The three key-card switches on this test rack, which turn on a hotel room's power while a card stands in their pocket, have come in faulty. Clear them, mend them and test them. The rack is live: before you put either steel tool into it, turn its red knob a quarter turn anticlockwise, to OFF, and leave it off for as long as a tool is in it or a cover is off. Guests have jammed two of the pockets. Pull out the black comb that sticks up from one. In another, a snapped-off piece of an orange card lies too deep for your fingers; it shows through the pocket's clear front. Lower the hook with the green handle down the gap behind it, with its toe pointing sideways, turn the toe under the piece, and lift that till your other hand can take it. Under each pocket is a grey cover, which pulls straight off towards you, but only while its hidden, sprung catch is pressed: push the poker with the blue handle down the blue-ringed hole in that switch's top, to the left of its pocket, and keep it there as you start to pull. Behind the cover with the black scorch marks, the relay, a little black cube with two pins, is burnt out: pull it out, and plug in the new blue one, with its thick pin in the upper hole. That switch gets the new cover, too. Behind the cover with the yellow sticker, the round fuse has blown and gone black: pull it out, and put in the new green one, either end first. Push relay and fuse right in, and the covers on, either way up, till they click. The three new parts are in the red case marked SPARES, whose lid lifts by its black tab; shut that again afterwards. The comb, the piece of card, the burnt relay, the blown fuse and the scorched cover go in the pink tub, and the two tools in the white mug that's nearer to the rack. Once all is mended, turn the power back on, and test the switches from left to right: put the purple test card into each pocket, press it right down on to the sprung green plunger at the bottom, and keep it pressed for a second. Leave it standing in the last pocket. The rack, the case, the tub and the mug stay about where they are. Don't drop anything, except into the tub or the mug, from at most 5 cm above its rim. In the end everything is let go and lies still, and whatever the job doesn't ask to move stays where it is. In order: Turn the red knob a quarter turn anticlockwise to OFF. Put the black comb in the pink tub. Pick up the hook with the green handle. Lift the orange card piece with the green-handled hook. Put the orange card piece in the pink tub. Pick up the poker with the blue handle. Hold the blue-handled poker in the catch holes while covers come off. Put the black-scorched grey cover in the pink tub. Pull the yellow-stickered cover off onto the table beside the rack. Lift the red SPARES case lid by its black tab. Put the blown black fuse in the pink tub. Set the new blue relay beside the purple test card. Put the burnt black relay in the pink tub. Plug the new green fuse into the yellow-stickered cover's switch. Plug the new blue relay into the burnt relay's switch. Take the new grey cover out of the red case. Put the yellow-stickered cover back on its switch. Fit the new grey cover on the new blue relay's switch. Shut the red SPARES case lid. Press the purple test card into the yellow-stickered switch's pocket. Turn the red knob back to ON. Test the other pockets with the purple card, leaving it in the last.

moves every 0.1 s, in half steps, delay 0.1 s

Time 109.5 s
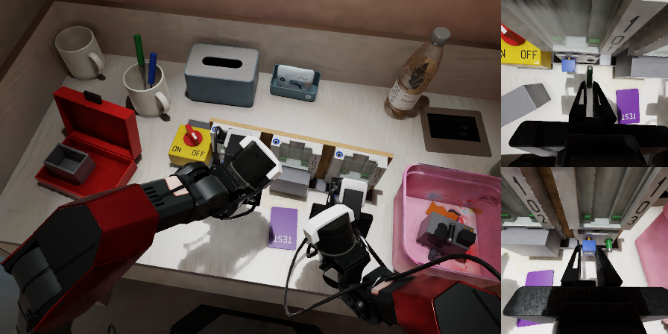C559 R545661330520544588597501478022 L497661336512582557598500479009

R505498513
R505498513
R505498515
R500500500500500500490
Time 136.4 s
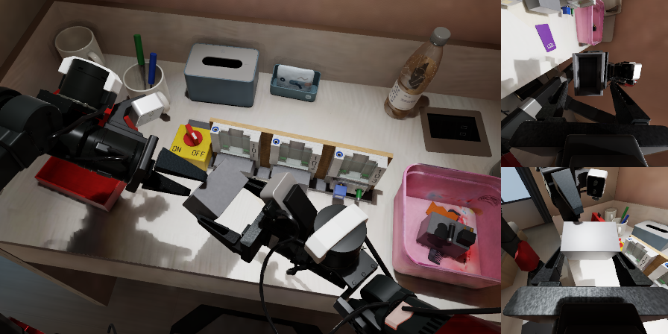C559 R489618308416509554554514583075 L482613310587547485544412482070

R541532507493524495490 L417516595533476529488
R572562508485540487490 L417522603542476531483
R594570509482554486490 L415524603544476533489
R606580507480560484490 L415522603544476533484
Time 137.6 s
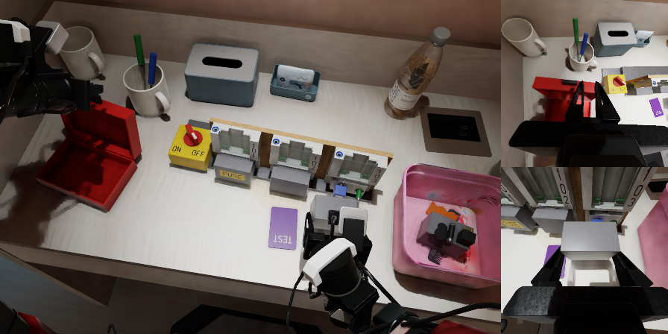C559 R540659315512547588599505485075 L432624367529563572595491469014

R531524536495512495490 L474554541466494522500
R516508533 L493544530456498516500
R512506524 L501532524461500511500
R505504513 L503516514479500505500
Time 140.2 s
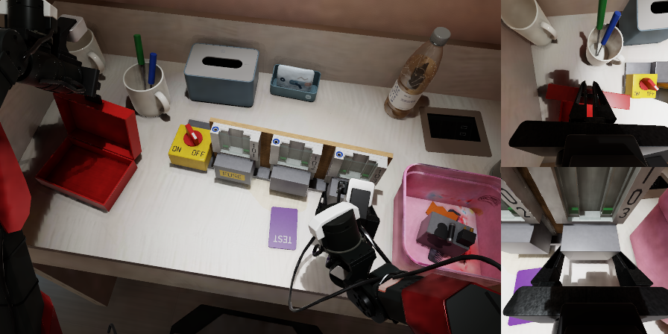C559 R548663328522550584597500475075 L427635376515583554597499474008

R505500511
R505500513
R505500515
R505500513
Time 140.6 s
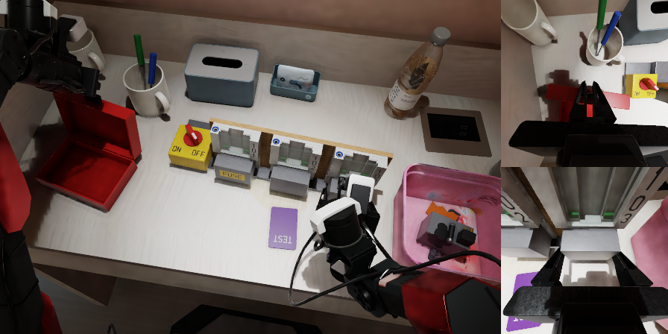C559 R549663330522550584597500475075 L427635376515583554597499474008

R505500513
R506500517
R500500500
R500500500500500500490
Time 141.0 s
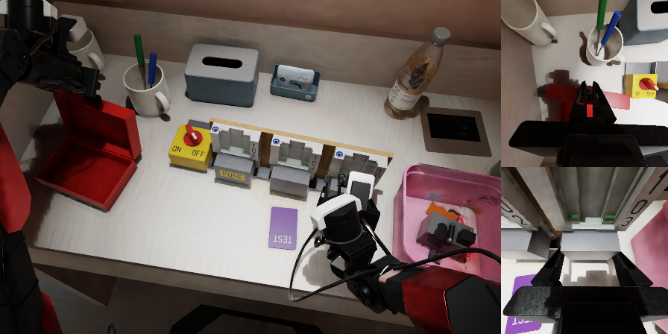C559 R549663331522551584597499475075 L427635376515583554597499474008

hold
hold
R500500498
R499500494
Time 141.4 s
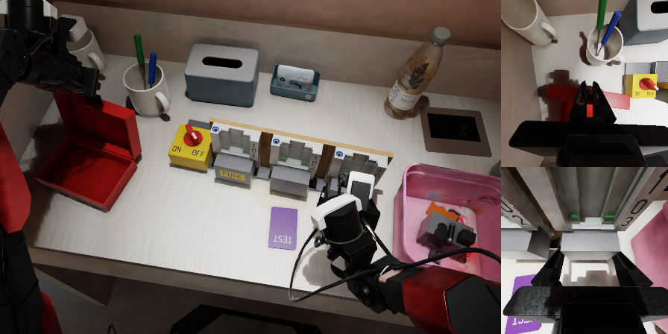C559 R549663331522551584597499475075 L427635376515583554597499474008

R498500490
R495500489
R498502490
R498504492
R498504492
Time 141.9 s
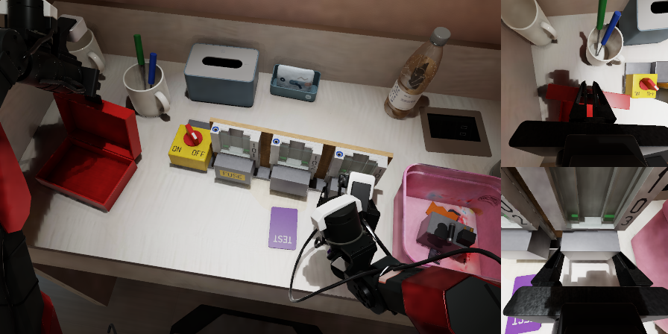C559 R549663330522550584597500475075 L427635376515583554597499474008

R500500500
hold
hold
hold
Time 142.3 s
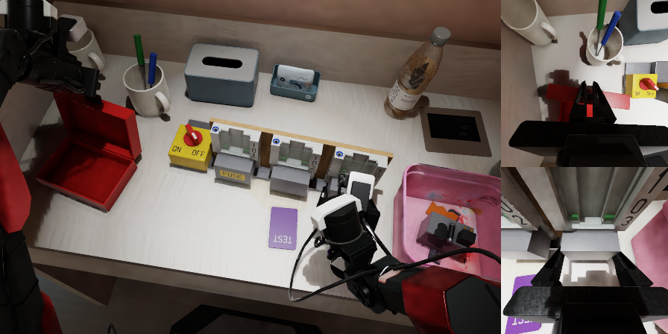C559 R549663330522550584597499475075 L427635376515583554597499474008

hold
R500502498500500500514 L496506491
R500502498500500500512 L491512479500500502500
R500500498500500500510 L487508468502500502500
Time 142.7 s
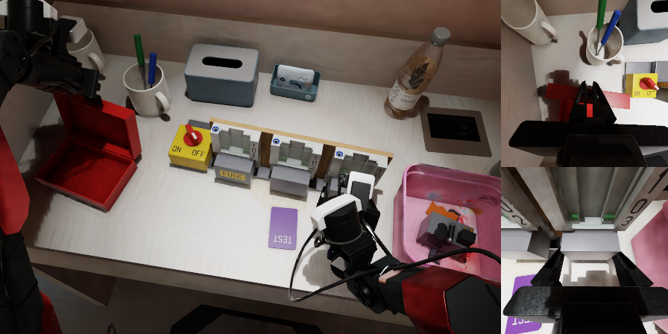C559 R549663330522550584597499475085 L427636374515583554596500473008

L486500464
L480500455500498498500
L480500455502500498500
R495500479 L472506441503500497500
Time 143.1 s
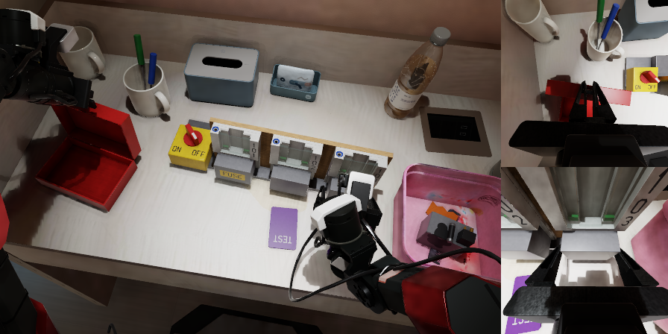C559 R549663330522550584597499475085 L425634369515580558596501473008

R491498459 L467508427503498497500
R477492444497492495500 L463518418503496497500
R468484442493486487500 L465524420504498499500
R455482457483470471500 L466536422506498499500
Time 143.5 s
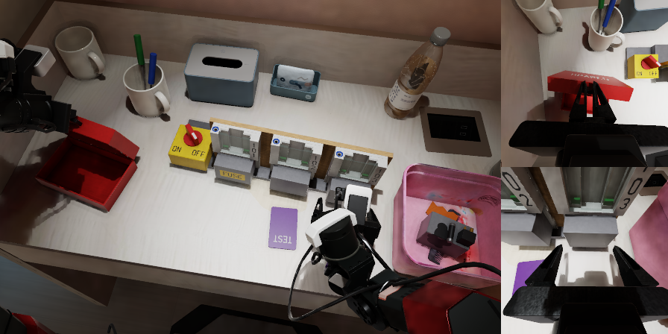C559 R546663321521552583598495479085 L419634355517576563596501473008

R447484475476458458500 L469542425505498497500
R443480484473450455500 L470554429505498497500
R443482482473448453500 L473558434505498497500
R448478477473446455500 L477568442505498497500
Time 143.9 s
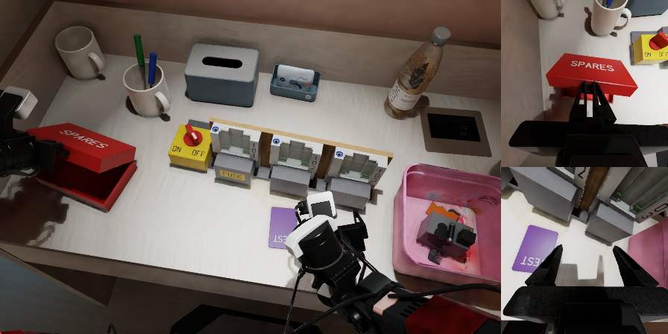C559 R538661317515561578593464510085 L414641344518572567596502473008

R449476473473446455500 L480574447505498497500
R456472467476444456500 L484574458505498497500
R457470463476442458500 L489572468503500495500
R465472463476442458500 L493556479503500495500
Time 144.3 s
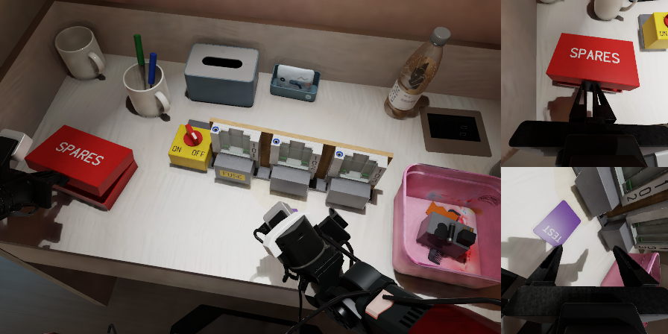C559 R529658311509572569564443552085 L410652336518568571596502473008

R467474464477440460500 L495544487
R471482472475438463495 L498526492
R472488478475438463495 L499514494
R477496489478438464500 L499504494
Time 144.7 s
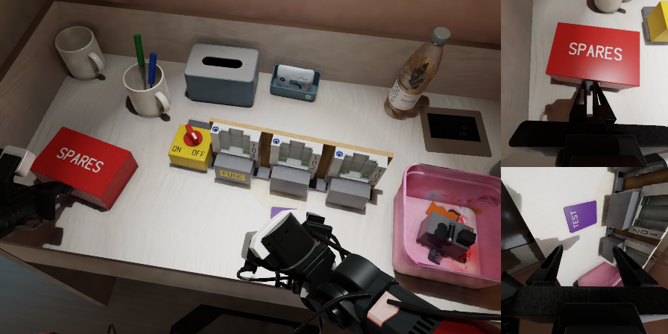C559 R524653304503582558516443580083 L410658334519565573596501473008

R476506495476436465500 L499494494
R480514504474436467500 L494490483
R482520512474436469500 L488492472
R488528519475436473500 L484494467
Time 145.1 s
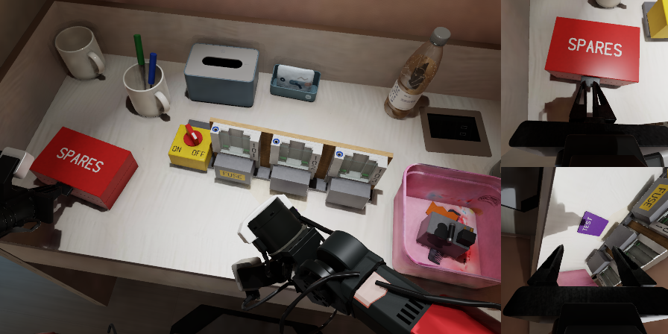C559 R519653302500590544462459583081 L409657332520567571596500473008

R489532523474434475500 L484500465
R493534522475432479500 L488504476
R493536522476432485500 L495504489
R495536522477432489495 L499502496
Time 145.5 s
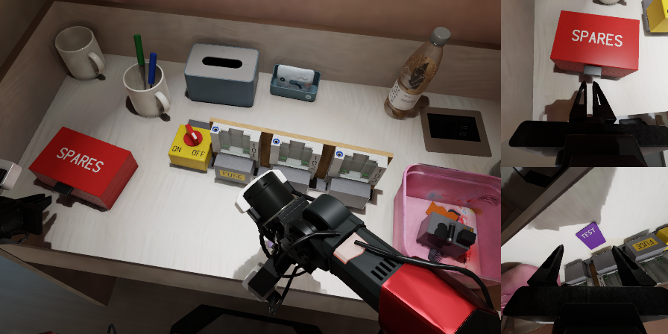C559 R516659305497596526416483552081 L406657327519567572596501474008

R497534521477430491495 L500502498
R500530516482444494500 L500502498
R499528515485458497500
R500518508492478500500
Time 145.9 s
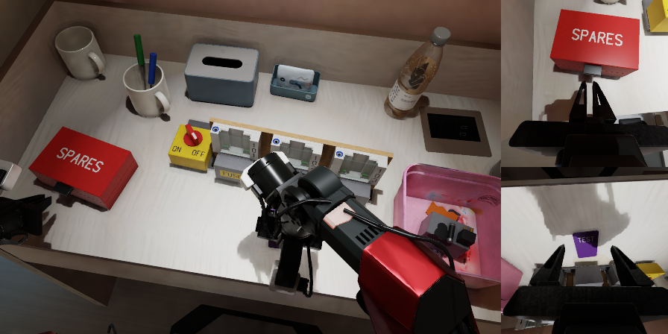C559 R516663307494599514402492517077 L407657327519567572596500474008

R501512506
R500504502
hold
hold
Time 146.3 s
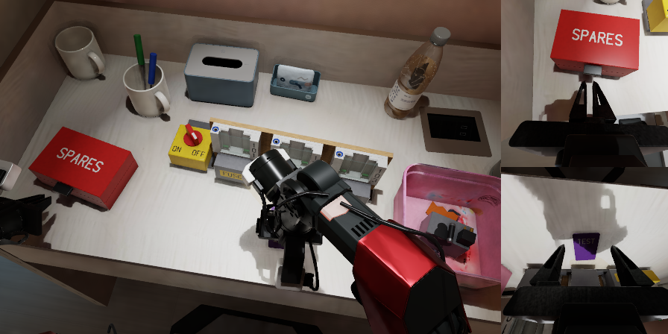C559 R516664308494599511401492511077 L406657327519567572596500474008

hold
R501518504495502497495 L506494519495496495500
R503534503488502492495 L513486538489492488500
R504544501486500491500 L530472571481490480507
R502544502488500492500 L544466593474486475507
R502536500490500494500 L565464604472484476510
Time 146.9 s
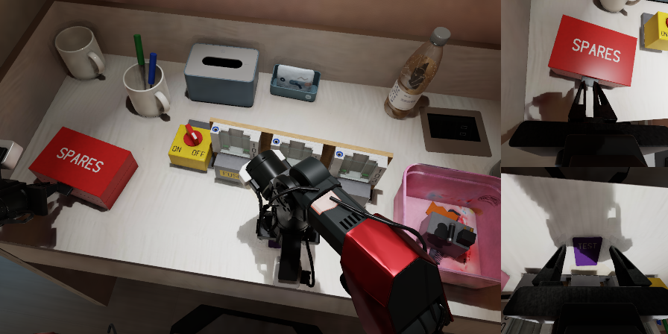C559 R516669309497600505401497512073 L410654335522572566598486483012

R502530500490500494500 L580466601472482478507
R502520500493500495500 L596472591473482481509
R502516500 L607476582474480483506
R502516498 L618484568475480487509
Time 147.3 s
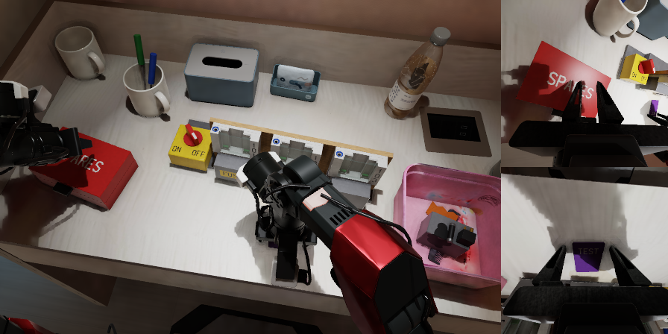C559 R516672308500600501401499512073 L427648354525581553594467507024

R502514498 L624488558477480489506
R503514497497500497460 L630496540478480493509
R503516497498500498460 L632500530480480494506
R498514498496500501460 L630506514483480496508
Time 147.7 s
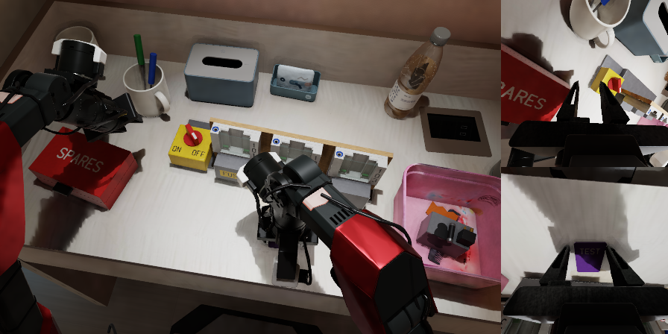C559 R517672308501600501401501512057 L448647361523587543589463527033

R498514498496500501460 L624508503485480497505
R498516498496500499460 L597510494489486498505
R498516498498500498460 L572508494494492499500
R498514498 L534504496
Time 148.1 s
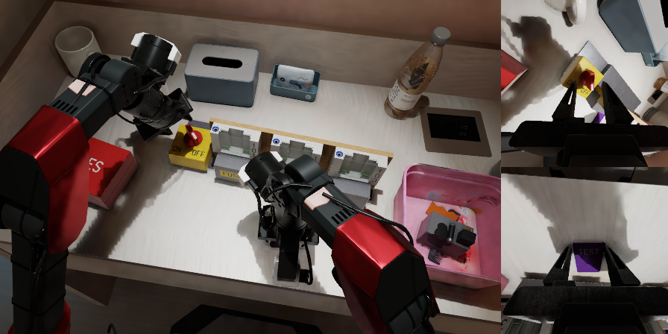C559 R517672308500600501401500512053 L469649361520591537583465543040

R498514498 L513498501
R498500500502500502490
R498486500505500505490
R497466503512500509490
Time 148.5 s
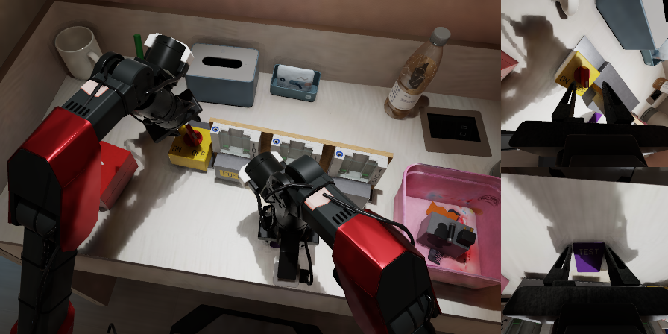C559 R517672309499600502401499512053 L472649361520591536583465543041

R497450503517500511490
R498448500515500511490
R500454500512500509490
R500474498507500505490
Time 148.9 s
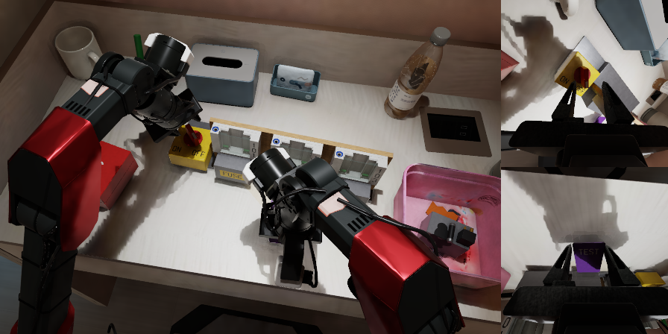C559 R516665309493599511401492512053 L471649361519591537583465544041

R500484498
R500492500
hold
hold
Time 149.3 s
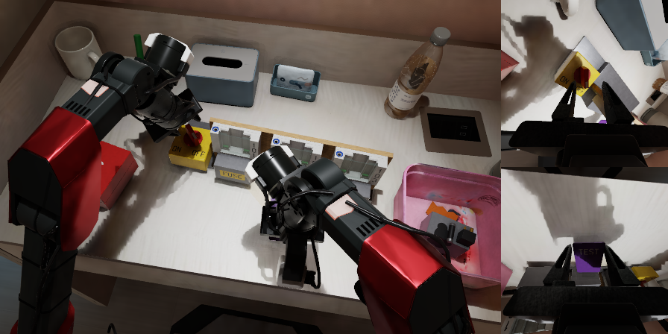C559 R516663309492599512401491512053 L471649361519591537583465544041

hold
hold
L502514502498500502492
L503526503495500503492
L503534503493500504485
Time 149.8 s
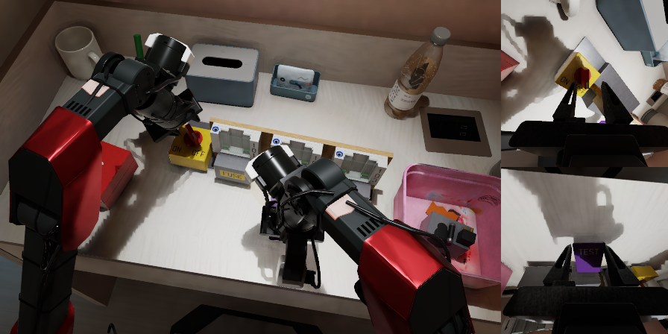C559 R516663309492599512401491512053 L471650362518592536583466544034

L505536503493500504490
L504520499496500501494
L502508500
L502502500500500500475
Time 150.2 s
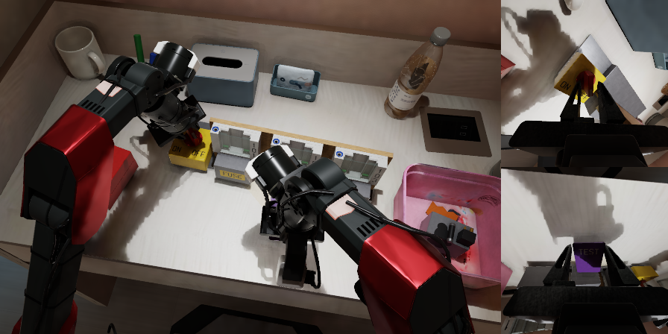C559 R516663309492599512401491512053 L471656362516593532583470546025

L502500500500500500475
L500500500500500500487
L500498500500502500487
L500498500500502500487
L502498500503518505490
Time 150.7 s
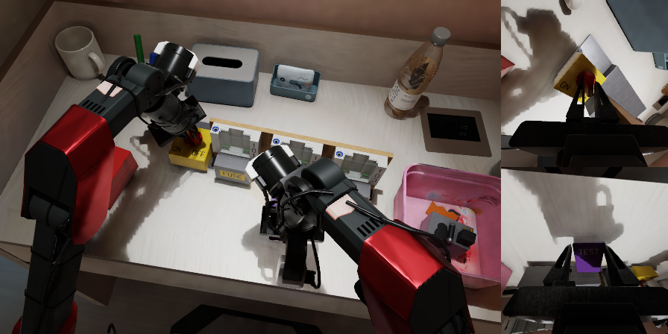C559 R516663309492599512401491512053 L472655362516593532583469546014

L502498500507536511490
L502498500510558518490
L500498500514574526490
L500498500514580527490
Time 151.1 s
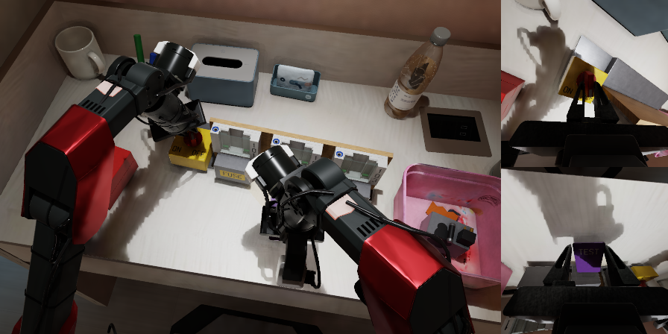C559 R516663309492599512401491512053 L472655362517593532596477515013

L500500498514582527490
L498500498514582527490
L500500498515582529490
L500500498514580527490
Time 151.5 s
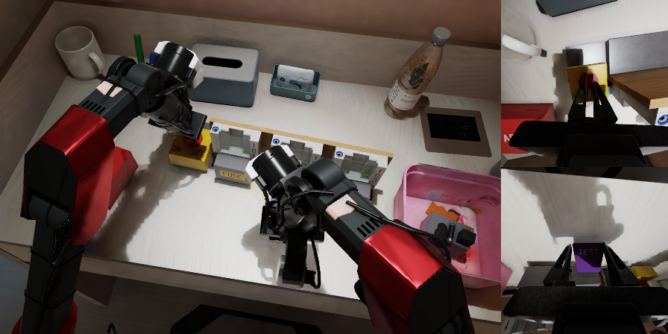C559 R516663309492599512401491512053 L472655362517593533589499455010

L498502498514578527490
L496502499512562524490
L496502501508544519490
L494500501505522511490
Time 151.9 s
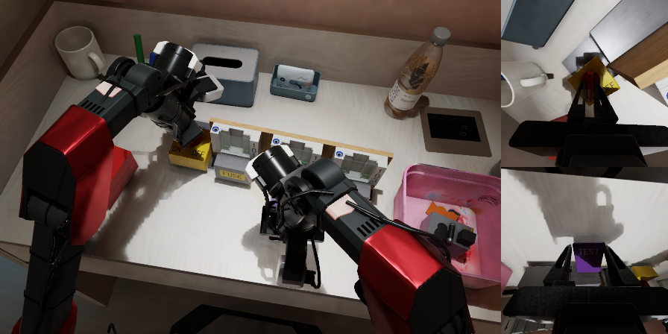C559 R516663309492599512401491512053 L473655362518593532555517419012

L494500501501506506490
L494500501501500504518
L496500501501500504518
L498500500500500502515
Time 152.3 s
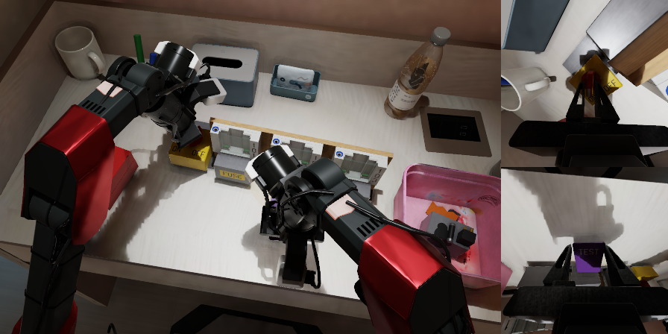C559 R516663309492599512401491512053 L472655362517593532550520416021

hold
hold
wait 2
L500484498505500497507
L500468498510498491507
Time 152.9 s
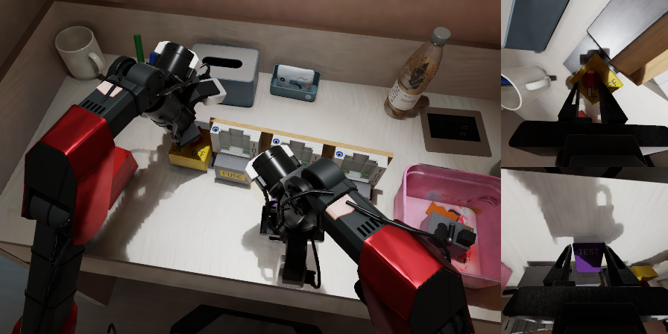C559 R516663309492599512401491512053 L472655362517593533550521416030

L499462496512496491510
L497460497512496491507
L497476497507496494500
L498488498
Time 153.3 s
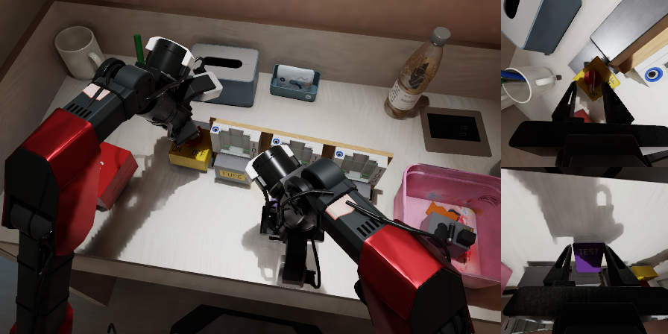C559 R516663309492599512401491512053 L472649361520589540553524419041

L500496498
hold
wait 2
R495480513513510505490 L492488481505494493500
R488458529525522511490 L484476465509490488500
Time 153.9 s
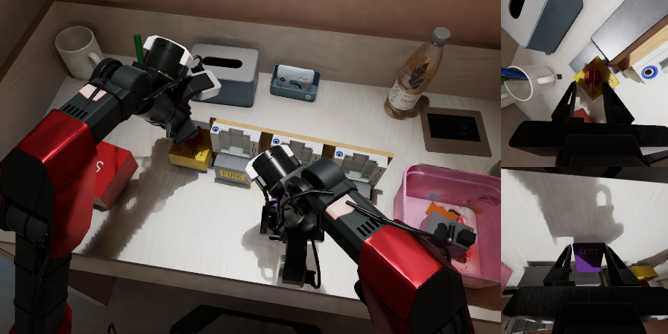C559 R516662310492599514402490515053 L472649361521589541555524420041

R483416543540536522490 L468452431516482480500
R477386550549546528490 L459438411519476473500
R475378553551550536490 L451432394520472471500
R473386551548552540490 L451430392522472470500
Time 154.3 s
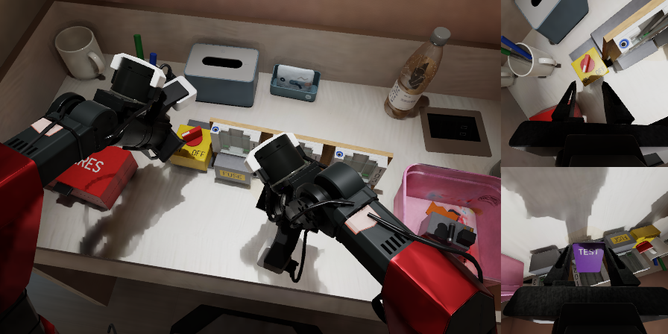C559 R513648319487590541412470536053 L466639349527580553569522431041

R474408555543554544490 L454436396522474472500
R470426556537554545490 L459438399522476472500
R468450558531554548490 L471454425516482478500
R465464561530554551490 L480468447511490485500
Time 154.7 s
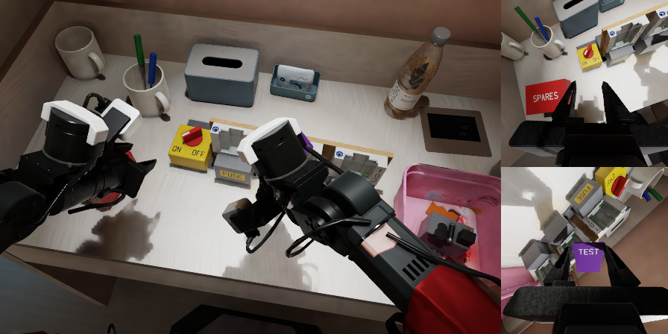C559 R509629330485569571447434552053 L457627330529566569585516449041

R464480557528552551490 L490486474507494494500
R462488552526548553490 L494494483
R465486545525544558490 L500496492
R470484540526542560490
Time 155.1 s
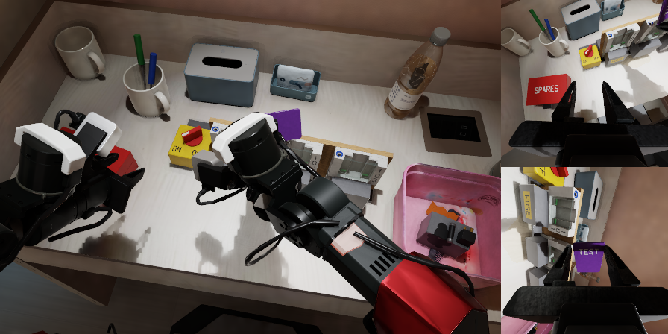C559 R503622342493545589506411545053 L455624325529562573587514453041

R473486533526540560490
R474484529527538564490
R474486522527534566490
R478488519527532566490
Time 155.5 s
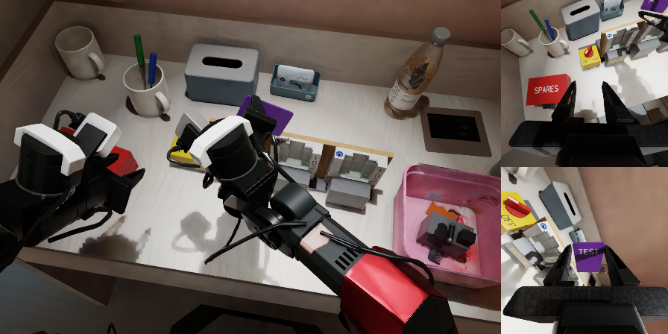C559 R499617348502528596551417523053 L455623325529562573587514453041

R480492513527528566490
R481492508530526567490
R486494503530524569490
R486500501528522570490
